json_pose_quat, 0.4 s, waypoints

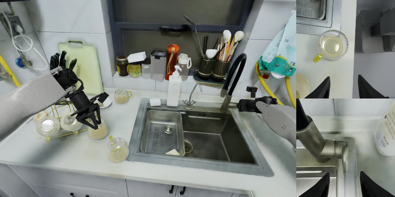R 831 -492 99, 77 -10 -64, -12 -99 1, 43. L 571 271 201, -25 -46 -85, -97 5 26, 39. Base. Camera 152 62 637, 81 0 -59, 1 -100 1
{"right": {"position": [0.831, -0.492, 0.099], "rotation": [0.030, 0.903, -0.052, 0.426], "gripper": 0.043}, "left": {"position": [0.571, 0.271, 0.201], "rotation": [0.260, 0.686, -0.676, 0.075], "gripper": 0.039}, "base": [0.000, 0.000, 0.000]}

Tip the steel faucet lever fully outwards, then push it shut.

{"right": {"position": [0.855, -0.494, 0.092], "rotation": [0.024, 0.906, -0.055, 0.419]}, "left": {"position": [0.572, 0.271, 0.201]}, "base": [0.000, 0.000, -0.001]}
